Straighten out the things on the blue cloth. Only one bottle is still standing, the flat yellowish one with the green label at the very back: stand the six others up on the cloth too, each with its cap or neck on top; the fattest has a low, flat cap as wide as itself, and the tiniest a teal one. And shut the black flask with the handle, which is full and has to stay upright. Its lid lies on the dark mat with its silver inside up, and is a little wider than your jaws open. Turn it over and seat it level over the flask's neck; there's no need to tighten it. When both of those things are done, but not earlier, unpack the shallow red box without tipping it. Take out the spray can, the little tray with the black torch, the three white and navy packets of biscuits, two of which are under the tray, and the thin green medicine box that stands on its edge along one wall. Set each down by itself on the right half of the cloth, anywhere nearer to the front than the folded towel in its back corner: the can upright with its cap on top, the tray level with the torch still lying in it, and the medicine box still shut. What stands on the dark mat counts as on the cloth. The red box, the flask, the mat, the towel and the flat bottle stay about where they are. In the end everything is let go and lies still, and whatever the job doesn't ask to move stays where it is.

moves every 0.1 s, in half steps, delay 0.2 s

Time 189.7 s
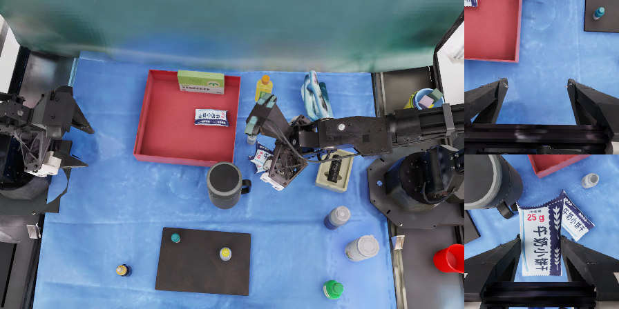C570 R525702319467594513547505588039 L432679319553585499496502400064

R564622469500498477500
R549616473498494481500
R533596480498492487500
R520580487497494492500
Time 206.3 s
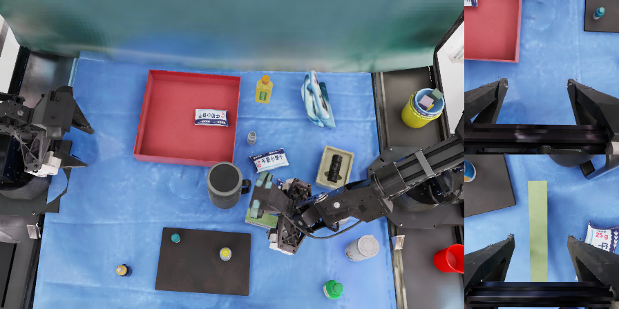C570 R526721292464593511528500596056 L432680319553585499496502400064

R490374510
R470366543500504503500
R454376572502504499500
R440406603499506496500
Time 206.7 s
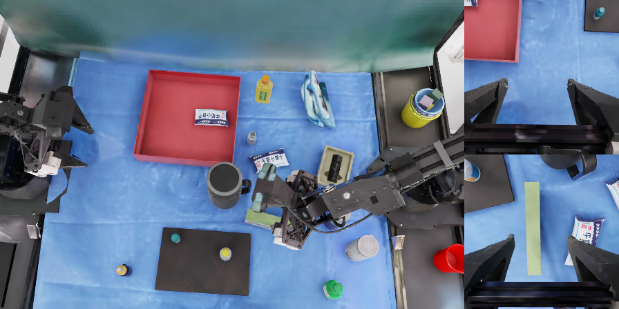C570 R527708294466593512528498596056 L432680319553585499496502400064

R432428619499504496500
R427456628498502494500
R424470628498498494500
R424484628498494494500
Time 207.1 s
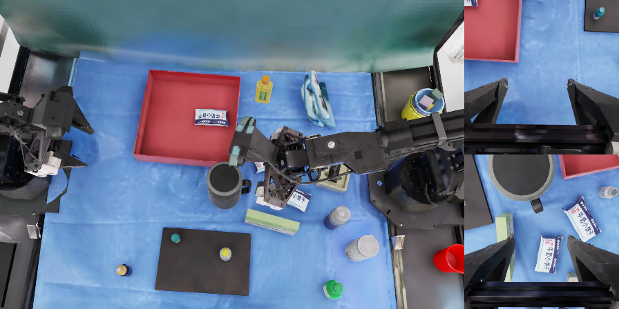C570 R517694313470595513528495596056 L432680319553585499496502400064

R424492628495492494500
R426510627495488494500
R427524626494486495500
R433548616493484498500
